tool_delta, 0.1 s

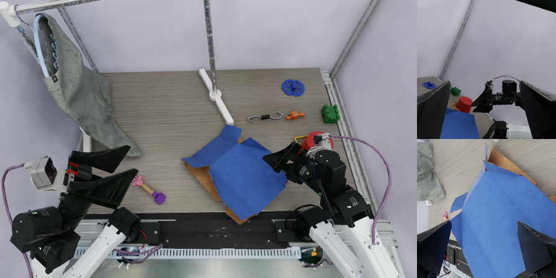R 205 747 351, -41 45 80, 72 69 -2, 87. L -185 489 237, 60 -55 59, 39 -45 -81, 87. Camera 950, -1 86 51, 100 2 0

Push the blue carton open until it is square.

R498503497494499503490 L494494510503494503490
